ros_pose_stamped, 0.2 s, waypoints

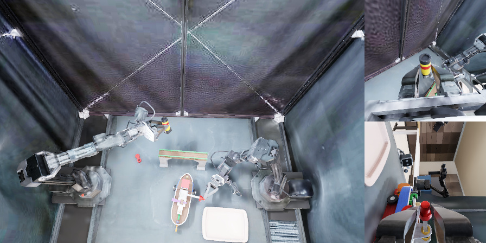R -55 -116 100, -82 57 1, 1 1 100, 14. L 240 83 273, 50 -80 -33, -67 -60 43, 29. Camera -222 6 1251, 44 0 -90, 2 -100 1
right_pose: {position: {x: -0.0552, y: -0.1161, z: 0.0998}, orientation: {x: 0.323, y: -0.626, z: -0.626, w: 0.335}}
right_gripper: {position: 0.0138}
left_pose: {position: {x: 0.2396, y: 0.0829, z: 0.2733}, orientation: {x: 0.787, y: -0.217, z: 0.423, w: 0.392}}
left_gripper: {position: 0.0289}

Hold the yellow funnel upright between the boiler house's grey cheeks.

right_pose: {position: {x: -0.0552, y: -0.1162, z: 0.0999}, orientation: {x: 0.322, y: -0.626, z: -0.626, w: 0.334}}
right_gripper: {position: 0.0000}
left_pose: {position: {x: 0.2188, y: 0.0550, z: 0.2922}, orientation: {x: 0.726, y: -0.296, z: 0.462, w: 0.414}}
left_gripper: {position: 0.0000}
